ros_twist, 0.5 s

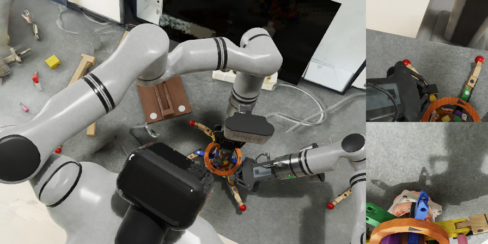R 248 -77 106, -38 61 -69, -83 -55 -3, 0. L 299 -23 170, -25 -7 -97, -30 95 1, 24. Camera 2 -65 1013, 32 19 -93, 51 -86 0

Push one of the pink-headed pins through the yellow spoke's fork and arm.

right_twist: {linear: {x: 0.001, y: -0.003, z: -0.021}, angular: {x: -0.02, y: 0.00, z: 0.00}}
right_gripper: {position: 0.000}
left_twist: {linear: {x: 0.000, y: 0.000, z: 0.000}, angular: {x: 0.00, y: 0.00, z: 0.00}}
left_gripper: {position: 0.000}
